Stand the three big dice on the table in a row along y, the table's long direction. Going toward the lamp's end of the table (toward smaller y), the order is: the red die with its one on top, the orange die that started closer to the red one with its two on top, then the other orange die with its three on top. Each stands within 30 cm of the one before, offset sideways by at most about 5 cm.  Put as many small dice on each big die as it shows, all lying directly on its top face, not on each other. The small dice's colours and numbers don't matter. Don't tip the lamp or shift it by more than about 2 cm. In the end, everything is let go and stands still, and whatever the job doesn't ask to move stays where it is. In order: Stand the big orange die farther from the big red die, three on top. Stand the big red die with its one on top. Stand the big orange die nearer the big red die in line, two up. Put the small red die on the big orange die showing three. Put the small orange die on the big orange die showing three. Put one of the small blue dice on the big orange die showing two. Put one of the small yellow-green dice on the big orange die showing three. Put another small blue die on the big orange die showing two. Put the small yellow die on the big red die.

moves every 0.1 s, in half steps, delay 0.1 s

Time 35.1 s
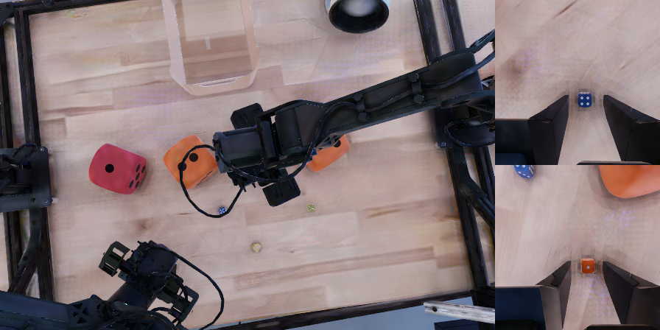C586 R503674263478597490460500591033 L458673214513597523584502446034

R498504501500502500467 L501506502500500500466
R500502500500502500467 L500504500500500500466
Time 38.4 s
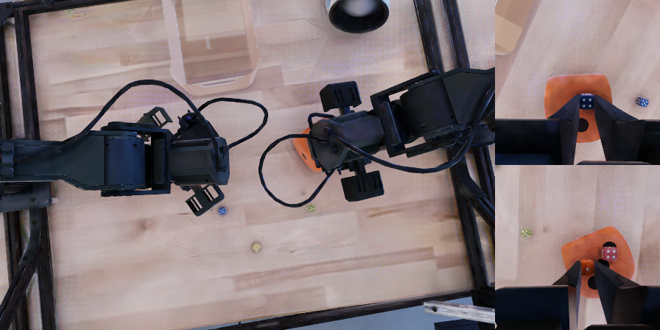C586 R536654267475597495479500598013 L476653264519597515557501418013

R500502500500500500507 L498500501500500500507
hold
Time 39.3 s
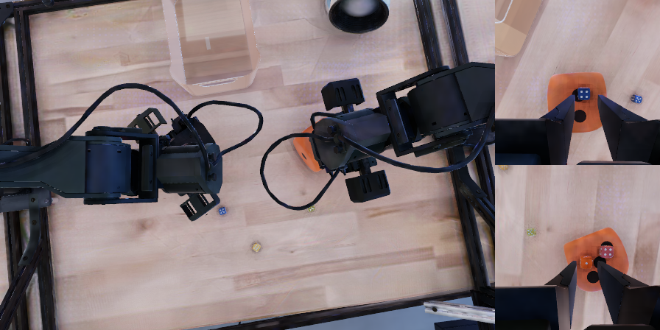C586 R536649266475597494474500596022 L475649261525595519557501418022

R487530402500454500510 L514530396522502464511
R484552394500454500509 L518554394523502466508
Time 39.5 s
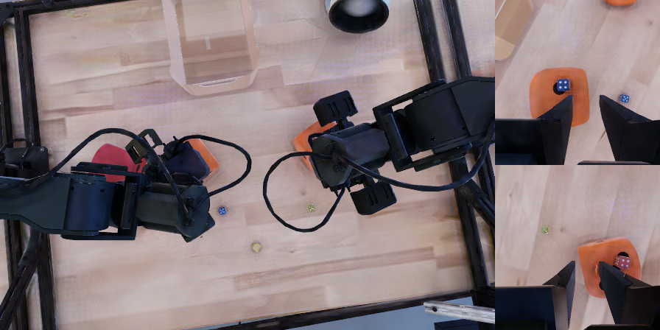C586 R536650258477597490459500591027 L476650253536590525555501417028

R481562403500456500500 L522564405522504467500
R485560436500464500500 L522562441519504471500
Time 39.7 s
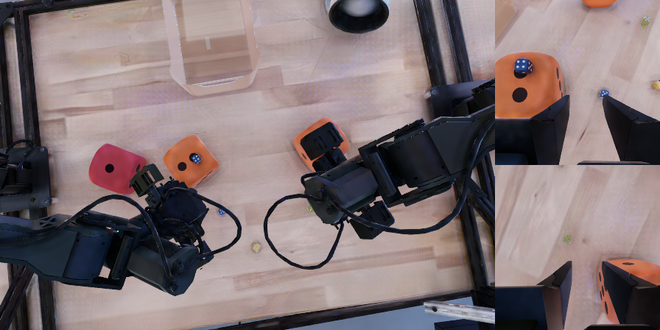C586 R534656248479597486445500584032 L478656242547582532555501416033

R490552462500470500500 L519554471515502476500
R496528486500484500500 L513526494507500486500
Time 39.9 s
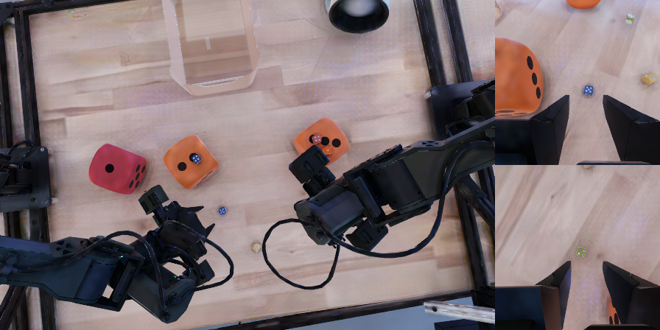C586 R533661242481597483435500576033 L480662237556575536553501415033

R500512496 L503508498
hold
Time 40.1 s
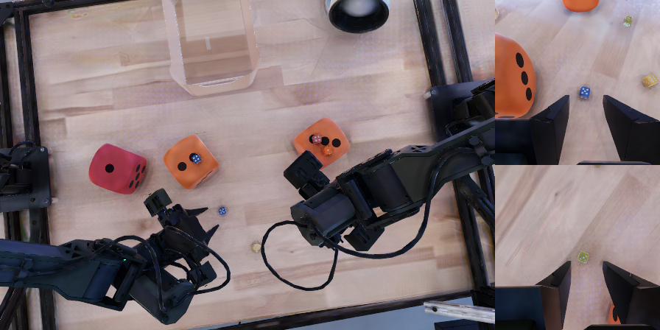C586 R532664241482597483431500573033 L481664237559572538553501415033

hold
hold
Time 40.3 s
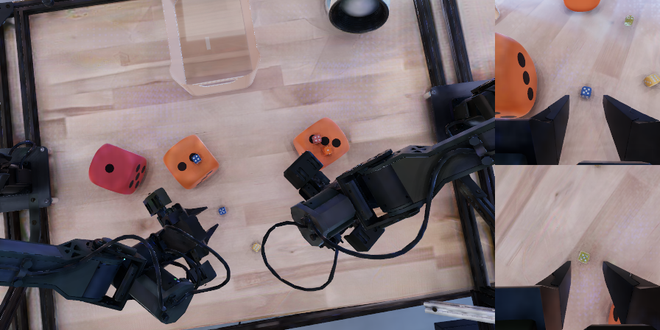C586 R532664241482597483431500573033 L481664237559572538553501415033

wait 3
R500504500500486500500
R500506500501472502500
R500510500503454501500
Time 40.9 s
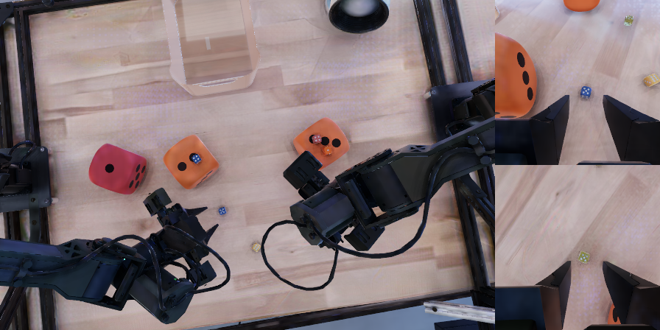C586 R532664241483597482428500569033 L481664237559572537553501415033

R497512499503444501500
R497516499501440502500
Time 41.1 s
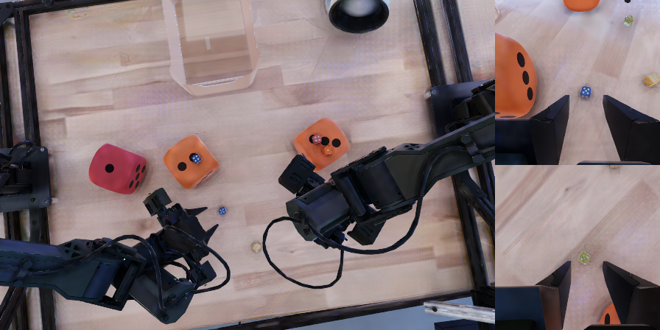C586 R532665241486597479417500556033 L481664237559572537553501415033

R497516499501440502500
R497516499503440501500 L508508502494492509500
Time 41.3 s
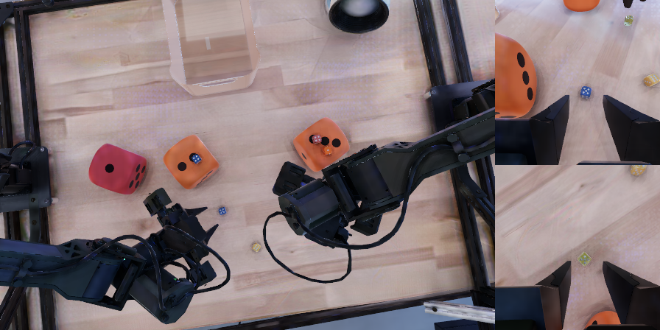C586 R532667241490597476407500538033 L481664237559572537553501415033

R498516501503440501500 L516516506486482519500
R500514500500444500500 L523524509480476525500
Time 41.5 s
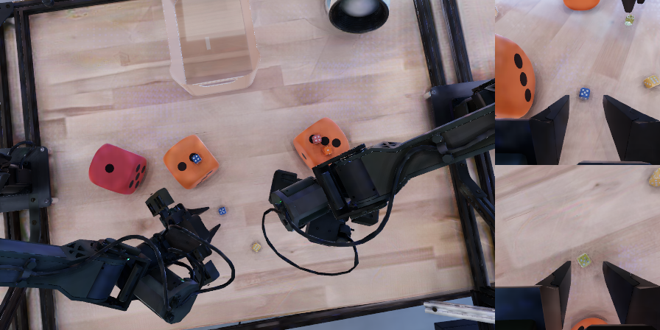C586 R532668241495597475402500518033 L482665237555575537556501417033

R500512500500450500500 L521528510478474528500
R499514498500468500500 L516526506484482520500
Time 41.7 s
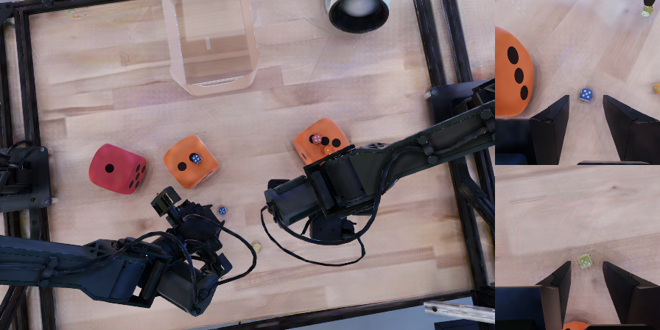C586 R532670241500597474400500498033 L484668238544582537563501422033

R501518497501482502500 L509524504490490511500
R501518497502494499500 L506520501
